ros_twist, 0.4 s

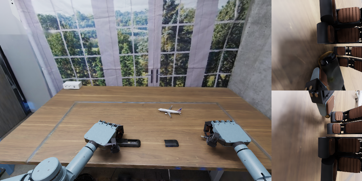R 508 -354 20, 19 13 -97, -91 38 -13, 6, tips -70 -84 96, -71 -104 107, -44 -102 97, -14 -82 62, 5 -92 53. L 484 97 8, 8 -12 -99, 100 -1 8, 39, tips -72 78 104, -80 134 114, -53 134 110, -12 82 61, 8 92 52. Base. Camera 50 0 526, 88 1 -47, 1 -100 0

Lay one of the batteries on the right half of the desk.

right_twist: {linear: {x: -0.001, y: 0.005, z: -0.015}, angular: {x: 0.02, y: 0.02, z: 0.02}}
right_gripper: {position: 0.005}
right_thumb: {thumb_x: 0.000, thumb_y: 0.000, thumb_z: 0.000}
right_index: {index_x: 0.000, index_y: 0.000, index_z: 0.000}
right_middle: {middle_x: 0.000, middle_y: 0.000, middle_z: 0.000}
right_ring: {ring_x: 0.000, ring_y: 0.000, ring_z: 0.000}
right_little: {little_x: 0.000, little_y: 0.000, little_z: 0.000}
left_twist: {linear: {x: 0.000, y: 0.000, z: 0.000}, angular: {x: 0.00, y: 0.00, z: 0.00}}
left_gripper: {position: 0.004}
left_thumb: {thumb_x: 0.000, thumb_y: 0.000, thumb_z: 0.000}
left_index: {index_x: 0.000, index_y: 0.000, index_z: 0.000}
left_middle: {middle_x: 0.000, middle_y: 0.000, middle_z: 0.000}
left_ring: {ring_x: 0.000, ring_y: 0.000, ring_z: 0.000}
left_little: {little_x: 0.000, little_y: 0.000, little_z: 0.000}
cmd_vel: {linear: {x: 0.000, y: 0.000}, angular: {z: 0.000}}
